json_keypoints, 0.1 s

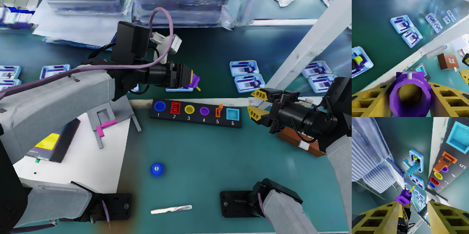R 256 -218 165, 67 54 -52, -67 12 -73, 33. L 340 -30 172, 31 -80 -52, -53 -60 60, 38. Camera 22 2 590, 41 -1 -91, -2 -100 0
{"right": {"points": [176.3, -282.6, 227.1, 274.0, -221.5, 184.4, 238.7, -215.1, 145.5]}, "left": {"points": [303.8, 65.2, 234.7, 325.1, -47.6, 189.3, 355.8, -13.0, 154.5]}}

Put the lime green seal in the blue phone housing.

{"right": {"points": [176.3, -281.7, 231.4, 274.7, -213.9, 202.3, 244.3, -210.4, 157.9]}, "left": {"points": [304.1, 40.8, 231.5, 317.0, -58.3, 162.2, 342.2, -33.7, 143.3]}}
